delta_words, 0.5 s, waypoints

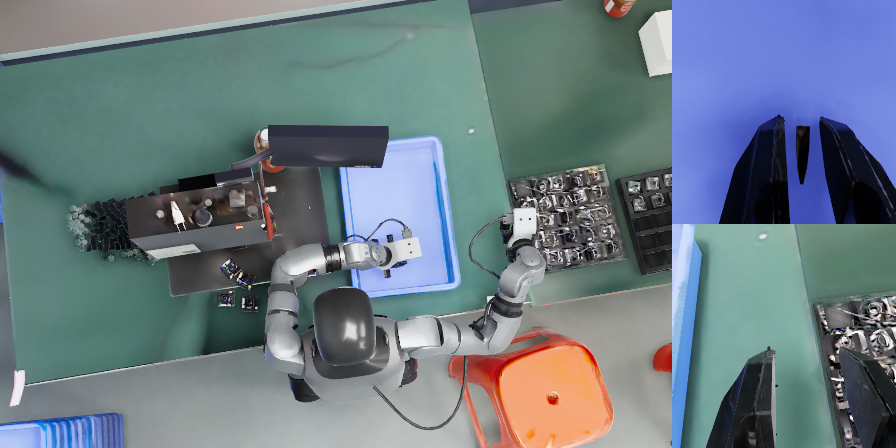R 402 1864 374, -5 65 76, 100 0 6, 35. L 162 1993 302, 54 83 11, 20 0 -98, 18. Camera 2013, 0 98 19, 100 0 0

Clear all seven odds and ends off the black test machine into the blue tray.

R open 1 L left 9 up 55 away 2 tipnear 1 ccw 1 tipleft 3 open 1
